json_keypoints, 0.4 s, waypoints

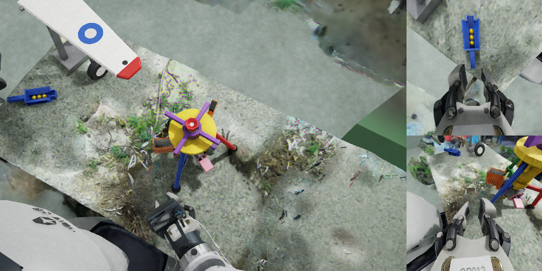R 265 -60 104, 46 82 -35, 87 -49 0, 21. L 306 474 57, 31 -40 -86, -79 -61 0, 32. Camera 176 -213 956, 30 17 -94, 48 -88 0
{"right": {"points": [210.6, -158.2, 146.0, 247.8, -50.0, 104.4, 283.2, -69.8, 104.5]}, "left": {"points": [269.1, 521.7, 160.9, 285.2, 457.8, 57.3, 326.7, 489.4, 57.3]}}

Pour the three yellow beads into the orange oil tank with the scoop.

{"right": {"points": [211.2, -159.1, 146.0, 248.0, -50.5, 104.9, 284.1, -70.7, 104.8]}, "left": {"points": [268.2, 527.3, 154.9, 285.5, 463.8, 51.3, 325.6, 495.5, 51.2]}}
